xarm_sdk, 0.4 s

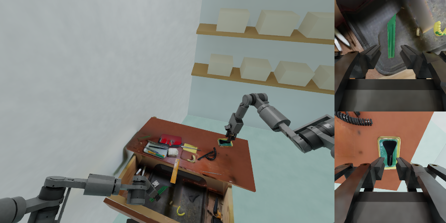R 692 -420 249, 1 -1 -100, 100 -7 1, 26. L 400 87 91, 14 -11 -98, -75 -66 -3, 45. Base. Camera 108 1 1084, 71 0 -70, -1 -100 -1
right.set_servo_cartesian([692.1, -419.7, 248.7, 179.3, 0.4, 85.8])
right.set_gripper_position(304)
left.set_servo_cartesian([400.0, 86.9, 90.8, -178.2, -9.9, -49.2])
left.set_gripper_position(514)
base.move(0.0, 0.0, 0.0)

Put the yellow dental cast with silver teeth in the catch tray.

right.set_servo_cartesian([681.9, -361.6, 242.3, 178.9, 0.0, 76.9])
right.set_gripper_position(301)
left.set_servo_cartesian([400.0, 87.0, 90.8, -178.2, -10.0, -49.1])
left.set_gripper_position(529)
